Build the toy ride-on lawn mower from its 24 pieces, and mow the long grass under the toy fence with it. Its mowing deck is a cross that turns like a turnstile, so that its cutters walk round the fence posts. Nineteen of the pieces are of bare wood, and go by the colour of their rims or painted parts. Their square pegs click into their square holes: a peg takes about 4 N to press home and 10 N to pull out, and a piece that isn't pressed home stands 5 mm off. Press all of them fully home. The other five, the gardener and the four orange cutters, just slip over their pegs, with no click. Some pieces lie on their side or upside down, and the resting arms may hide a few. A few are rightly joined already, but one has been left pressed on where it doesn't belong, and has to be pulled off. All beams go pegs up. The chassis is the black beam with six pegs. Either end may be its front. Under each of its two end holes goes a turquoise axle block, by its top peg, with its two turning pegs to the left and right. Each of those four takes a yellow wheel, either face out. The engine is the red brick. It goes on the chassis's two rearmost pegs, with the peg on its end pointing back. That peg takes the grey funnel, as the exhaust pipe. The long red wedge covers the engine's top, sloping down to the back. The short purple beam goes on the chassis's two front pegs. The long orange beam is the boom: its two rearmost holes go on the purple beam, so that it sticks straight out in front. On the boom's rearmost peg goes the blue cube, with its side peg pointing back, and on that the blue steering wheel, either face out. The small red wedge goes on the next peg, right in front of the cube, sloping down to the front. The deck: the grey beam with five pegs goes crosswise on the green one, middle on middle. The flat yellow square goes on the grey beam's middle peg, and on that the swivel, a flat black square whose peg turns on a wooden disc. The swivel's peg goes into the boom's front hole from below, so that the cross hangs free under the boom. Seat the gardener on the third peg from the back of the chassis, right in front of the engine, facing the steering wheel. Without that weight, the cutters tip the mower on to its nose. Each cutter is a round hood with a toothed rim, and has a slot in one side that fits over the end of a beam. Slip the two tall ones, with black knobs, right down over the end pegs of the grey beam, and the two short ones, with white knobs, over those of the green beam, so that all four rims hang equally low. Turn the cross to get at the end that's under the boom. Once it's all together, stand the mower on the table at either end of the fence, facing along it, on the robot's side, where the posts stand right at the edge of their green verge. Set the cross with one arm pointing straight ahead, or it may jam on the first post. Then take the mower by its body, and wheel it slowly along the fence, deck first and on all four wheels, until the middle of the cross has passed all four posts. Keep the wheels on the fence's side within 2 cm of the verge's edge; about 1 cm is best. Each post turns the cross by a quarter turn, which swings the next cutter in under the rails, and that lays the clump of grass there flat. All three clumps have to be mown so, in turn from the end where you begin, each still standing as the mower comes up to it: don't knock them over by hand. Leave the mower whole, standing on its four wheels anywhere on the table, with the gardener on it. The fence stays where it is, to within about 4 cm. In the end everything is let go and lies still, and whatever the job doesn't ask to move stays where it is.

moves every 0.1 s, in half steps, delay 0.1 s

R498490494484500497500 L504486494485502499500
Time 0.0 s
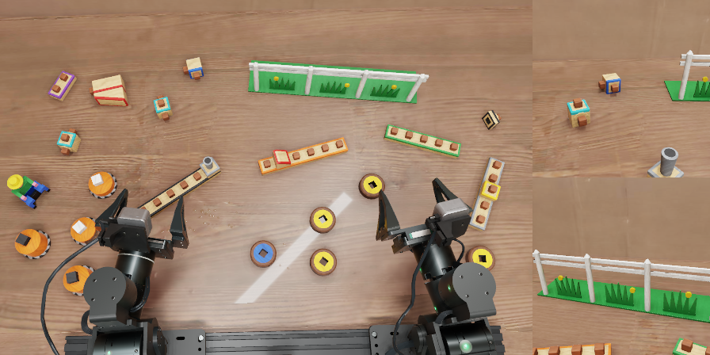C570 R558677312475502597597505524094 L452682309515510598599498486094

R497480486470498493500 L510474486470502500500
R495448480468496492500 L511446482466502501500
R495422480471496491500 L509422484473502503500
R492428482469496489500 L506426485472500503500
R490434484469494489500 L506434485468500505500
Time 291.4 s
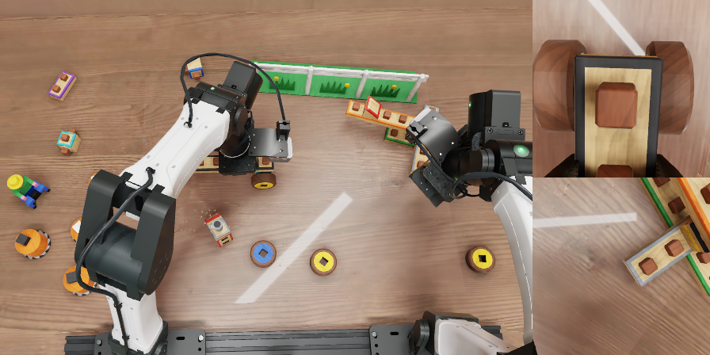C570 R573685323494593536574480564078 L491708333520598502504501400031

L499492509
L499496503
L499496503
hold
hold
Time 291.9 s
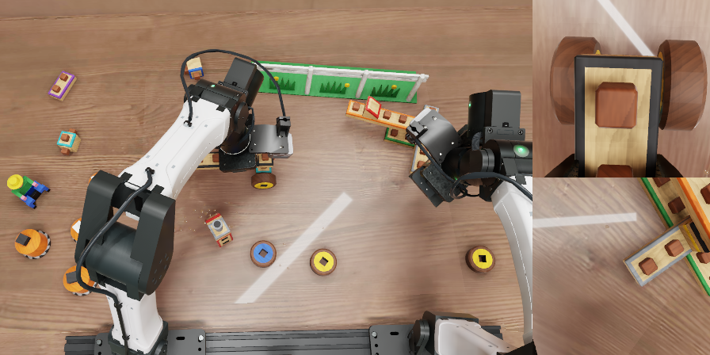C570 R573685323494593536574480564078 L491707334519598504506503400031

hold
L499502496
L496504495498500501490
L496504495
L498504494
L498502494
L496504495
L499504496
L499504496
L497502497
L499504496
L499502496
L499502496
L499502496
L499502496
L499504496
L499502496
L499502496
L499502496
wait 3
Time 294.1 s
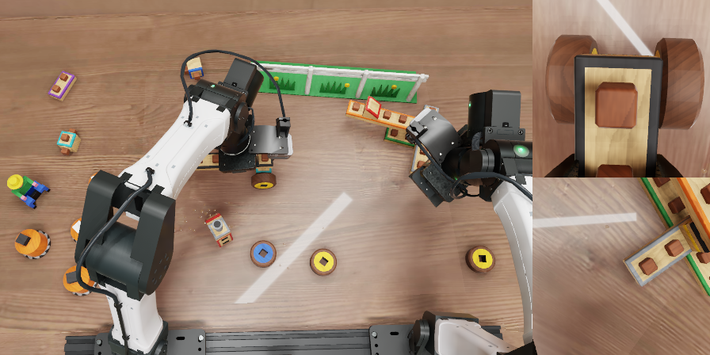C570 R573685323494593536574480564078 L491708334519598503506502400031

hold
L500504500
L499508498498500501490
L499512498
L500514500496500501490
L499518498
L500520500494500502490
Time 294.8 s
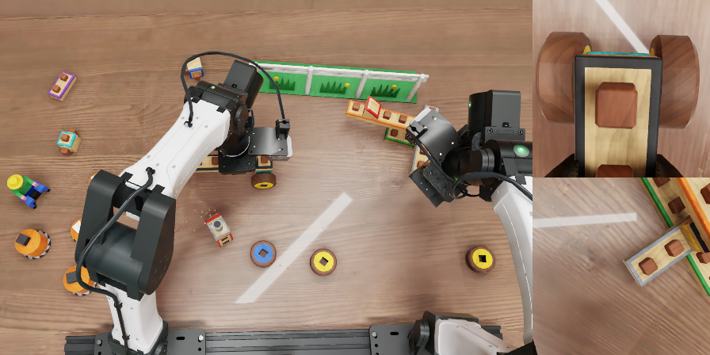C570 R573685323494593536574480564078 L490709333518598502506501400031

L500522500494500502490
L500522500
L500520500
L499520498
L499520498495500504490
L499520498495500504490
L499520498495500504490
L497520499495500504490
L497520499
L500518500
L500512500
L500504500496500501490
L501498502
L501490502500500500490
L501484502
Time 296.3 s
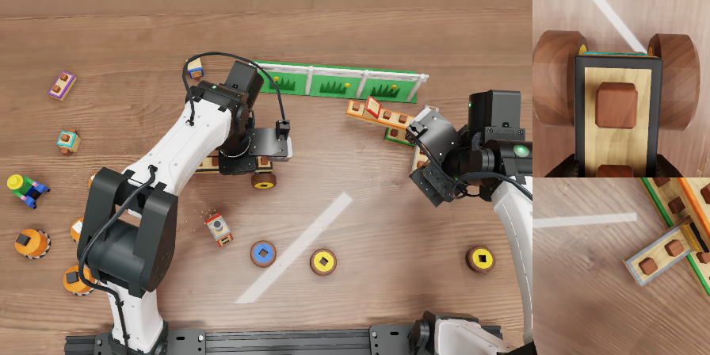C570 R573685323494593536574480564078 L490710333518598500506499400031

L501476502
L494474506506500498490
L491470516509500497490
L487468519513500495490
L487466517515500495490
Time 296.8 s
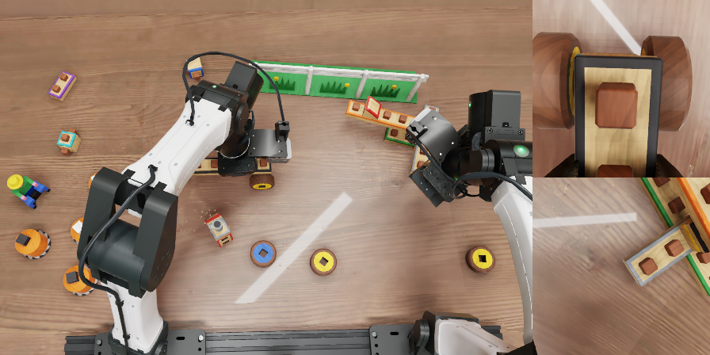C570 R573685323494593536574480564078 L490709332517598498505497400031

L482464517515500495490
L479460518515500495490
L481460519516500497490
L487460519515500495490
L491462518515502495490
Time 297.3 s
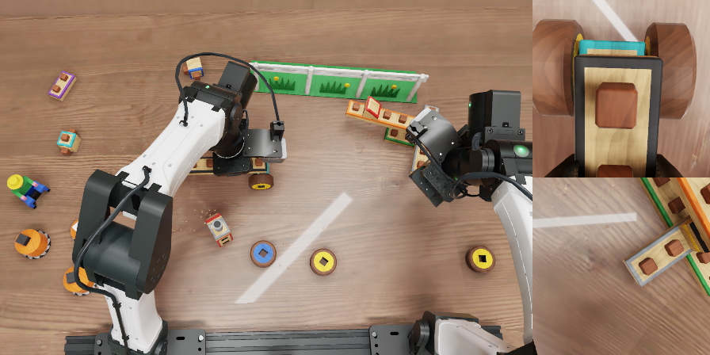C570 R573685323494593536574480564078 L487709332518598500505499400031

L493464517513500495490
L493464515513500495490
L494462515513500495490
L496468514511500496490
L499482509508500497490
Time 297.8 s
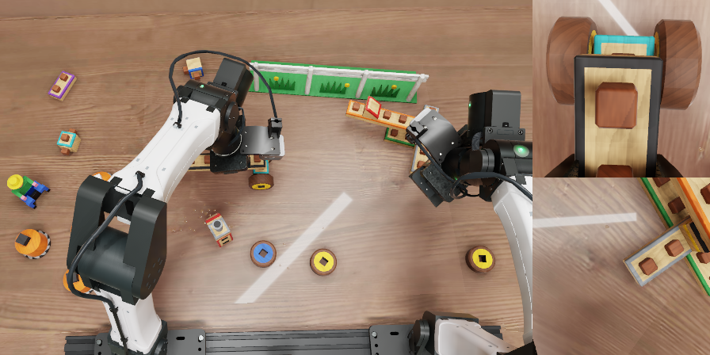C570 R573685323494593536574480564078 L487705333519598505505504400031

L500494506
hold
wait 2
L510500499
L516500499501500497490
L522500497
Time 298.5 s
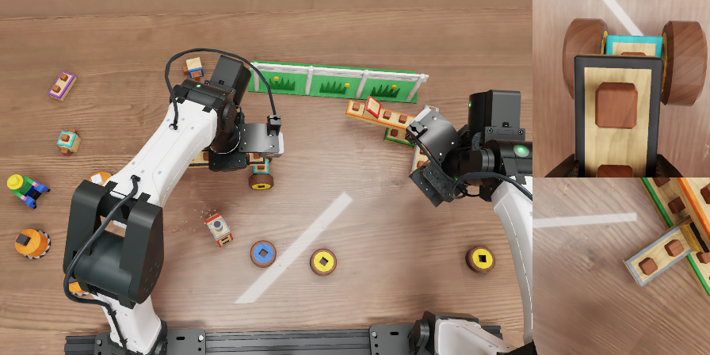C570 R573685323494593536574480564078 L487704334520598507505506400031

L520500495
L516506492497500499490
L516512492496500499490
L516518490494500500490
L515524489492500501490
L513524489492502501490
L513524489492502501490
L515524489492502501490
L513524489492502501490
L513524489492502501490
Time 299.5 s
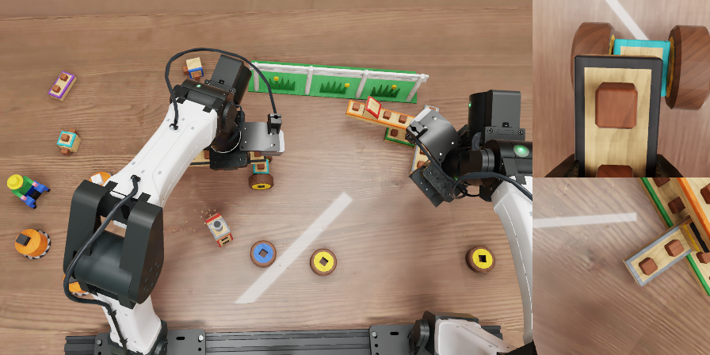C570 R573685323494593536574480564078 L487704335520598507506506400031

L511522490492500501490
L508516493
L505508496
L503502497
hold
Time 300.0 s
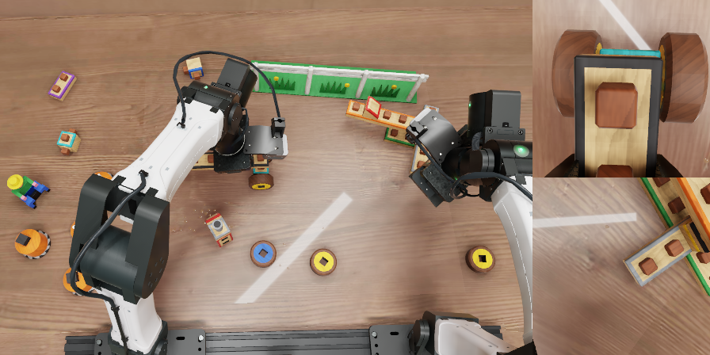C570 R573685323494593536574480564078 L489707334519598504505503400031

hold
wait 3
L501504497
L501506496
L501506496
hold
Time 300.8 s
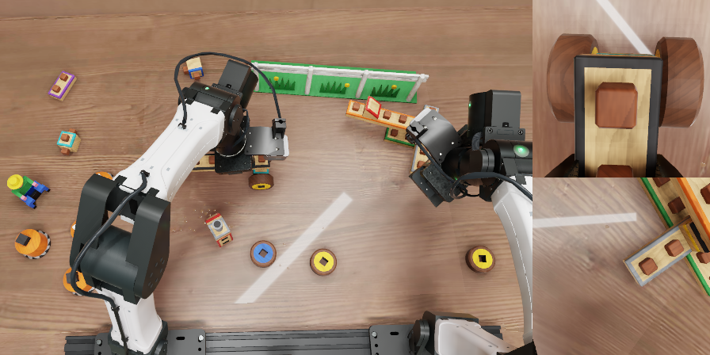C570 R573685323494593536574480564078 L489708333520598503505502400031

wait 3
L500502500498500501490
L500506500
L499510498496500501490
L499514498
L499514498494500502490
L499514498
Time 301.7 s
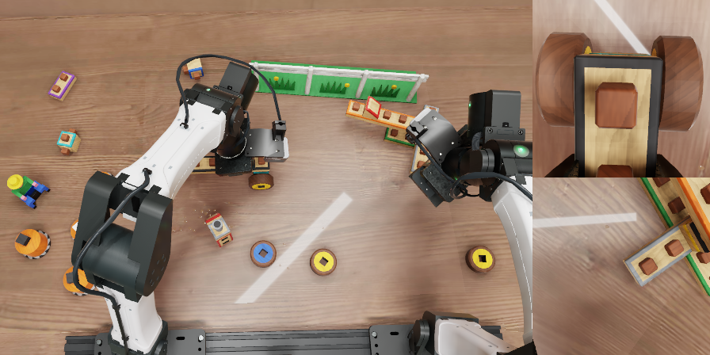C570 R573685323494593536574480564078 L489710333519598502506501400031

L499514498494500502490
L497512499
L499508498
L497508499
L497508499
L497508499
L497508499
L497508499
L497508499
L497508499
L497506499
L497506499
L492514501499500504490
L486520503
L482526498498500507490
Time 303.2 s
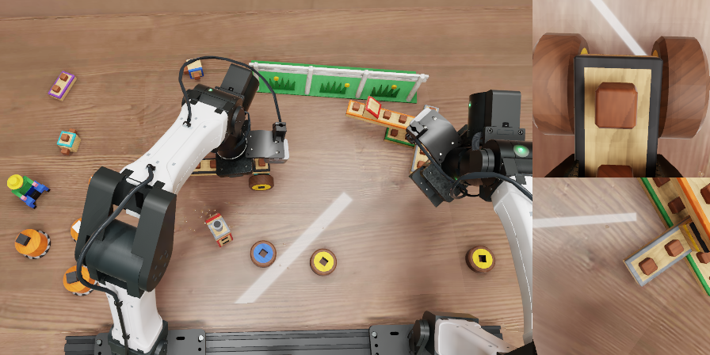C570 R573685323494593536574480564078 L489711332519598500506499400031

L477532493496498512490
L470538487493498515490
L463544483492498520490
L464544483492498520490
L464544483491498518490
L463544483491498518490
L471532489494500515490
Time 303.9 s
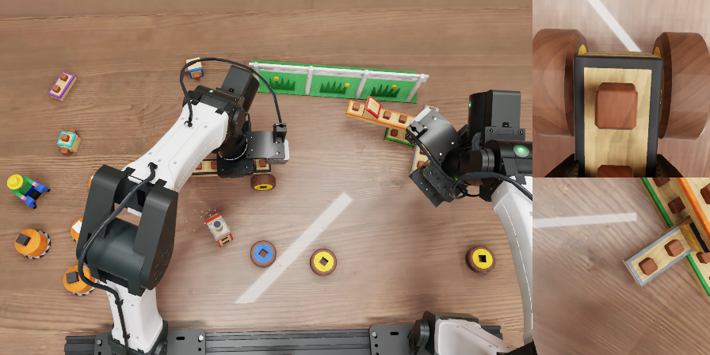C570 R573685323494593536574480564078 L490713332520598500505499400031

L478520493498500511490
L486512496499500509490
L491504499502500506490
L491504499
L489506499
L489506499
L489506499502500506490
L489506499502500506490
L489506499502500506490
L489506498500500506490
L489506498500500506490
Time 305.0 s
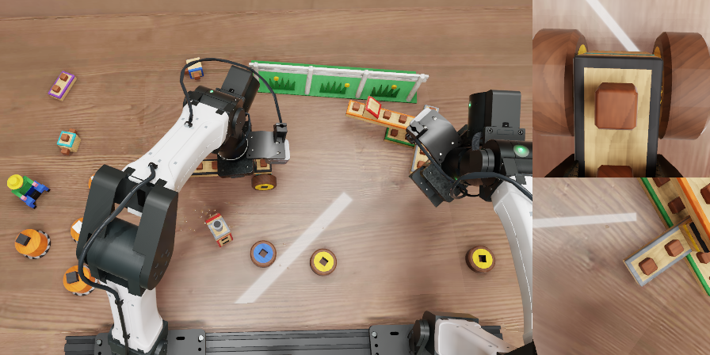C570 R573685323494593536574480564078 L490713332521598500505499400031

L496500499
L502496499504500505490
L497500503504500492490
L492504503504498482490
L490508501503500472490
L482508498500500470490
L478508497500502470490
